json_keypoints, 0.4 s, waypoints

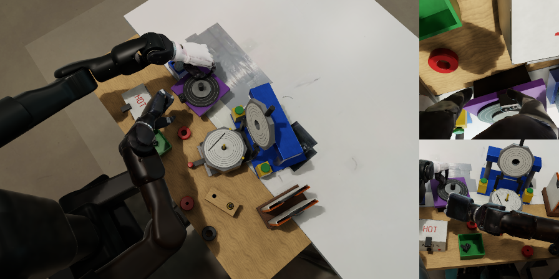R 462 166 78, 48 1 -88, 18 98 11, 38, tips -19 79 182, -19 134 191, -27 87 128, -44 92 126, -64 97 121. L 621 210 68, 0 -28 -96, 98 -20 6, 0, tips -2 112 160, -3 141 166, 13 111 115, 30 104 112, 46 110 111. Camera 399 -187 917, 13 24 -96, 85 -52 -1
{"right": {"points": [404.1, 165.6, 183.2, 457.0, 138.0, 75.1, 467.2, 194.9, 81.2], "thumb": [-19.3, 79.3, 182.4], "index": [-19.5, 134.3, 191.2], "middle": [-26.8, 87.1, 128.0], "ring": [-44.3, 91.9, 125.6], "little": [-64.0, 97.2, 121.0]}, "left": {"points": [620.9, 244.3, 183.6, 630.9, 208.5, 69.1, 611.3, 212.5, 67.8], "thumb": [-2.0, 112.1, 160.4], "index": [-3.5, 141.2, 165.7], "middle": [12.6, 111.1, 114.9], "ring": [29.8, 104.4, 112.0], "little": [45.8, 109.9, 111.5]}}

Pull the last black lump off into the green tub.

{"right": {"points": [404.8, 182.9, 179.2, 475.1, 147.4, 82.9, 481.8, 212.3, 86.0], "thumb": [-19.3, 79.7, 182.3]}, "left": {"points": [617.1, 251.2, 163.2, 621.0, 219.0, 47.2, 601.3, 222.5, 47.3], "thumb": [-2.0, 111.6, 160.6], "index": [-3.5, 141.3, 165.8]}}
